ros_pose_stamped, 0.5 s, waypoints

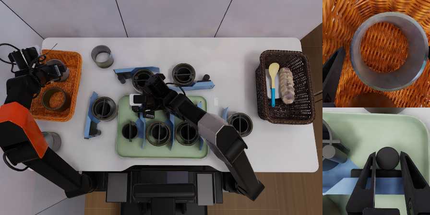R 305 114 59, -2 75 -66, 100 3 1, 26. L 459 456 76, 53 14 -84, 26 -97 -1, 94. Camera 145 4 847, 20 1 -98, 1 -100 -1
right_pose: {position: {x: 0.3048, y: 0.1140, z: 0.0589}, orientation: {x: -0.634, y: -0.656, z: -0.287, w: 0.292}}
right_gripper: {position: 0.0256}
left_pose: {position: {x: 0.4588, y: 0.4557, z: 0.0758}, orientation: {x: -0.950, y: -0.123, z: -0.284, w: 0.040}}
left_gripper: {position: 0.0935}

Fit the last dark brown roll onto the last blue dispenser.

right_gripper: {position: 0.0000}
left_pose: {position: {x: 0.4594, y: 0.4559, z: 0.0918}, orientation: {x: -0.949, y: -0.123, z: -0.289, w: 0.039}}
left_gripper: {position: 0.0938}
